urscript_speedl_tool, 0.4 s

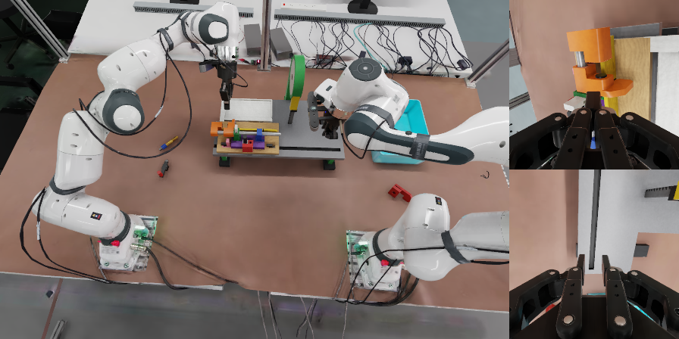R 262 782 506, 2 99 16, -3 -16 99, 22. L -106 843 656, -4 81 -58, 15 58 80, 1. Camera 1113, 1 91 41, 100 -1 0

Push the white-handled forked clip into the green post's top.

speedl(in_tool([-0.120, -0.032, 0.008, 0.30, -0.04, 0.56]), a=5) # right
rq_move(191) # right
speedl(in_tool([-0.058, 0.030, 0.086, 0.15, -0.01, -0.25]), a=5) # left
rq_move(253) # left
